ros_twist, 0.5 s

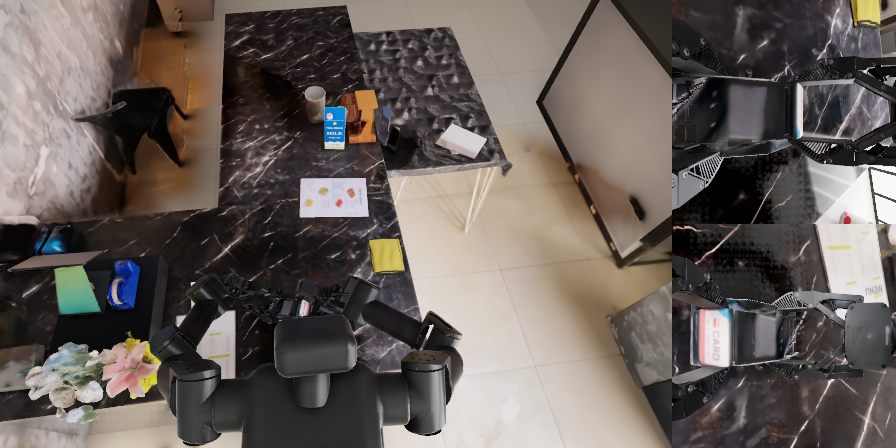R 386 46 59, 12 56 -82, 98 -21 0, 65. L 401 128 23, -15 -66 -74, -98 22 0, 76. Camera -133 -30 1499, 52 -3 -85, -4 -100 1

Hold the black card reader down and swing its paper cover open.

right_twist: {linear: {x: -0.005, y: -0.020, z: 0.010}, angular: {x: 0.64, y: -0.14, z: -0.01}}
right_gripper: {position: 0.024}
left_twist: {linear: {x: 0.000, y: 0.000, z: 0.000}, angular: {x: 0.00, y: 0.00, z: 0.00}}
left_gripper: {position: 0.035}
